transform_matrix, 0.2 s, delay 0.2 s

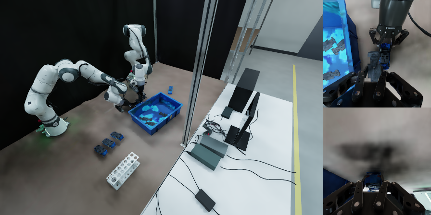R 319 103 22, 17 68 -72, -97 24 0, 50. L 383 160 117, -4 -4 -100, -98 22 3, 44. Camera 1220 -664 1020, -43 61 -67, 82 58 0
right matrix: -0.174 -0.971 0.166 0.319 -0.694 0.240 0.679 0.103 -0.699 0.003 -0.715 0.022; gripper: 0.050
left matrix: -0.218 -0.975 -0.036 0.383 -0.975 0.219 -0.037 0.160 0.044 0.027 -0.999 0.117; gripper: 0.044

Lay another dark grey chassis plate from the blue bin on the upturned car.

right matrix: -0.174 -0.971 0.165 0.319 -0.694 0.240 0.679 0.103 -0.699 0.004 -0.715 0.022; gripper: 0.010
left matrix: -0.237 -0.971 -0.017 0.380 -0.971 0.238 -0.023 0.170 0.026 0.011 -1.000 0.108; gripper: 0.004
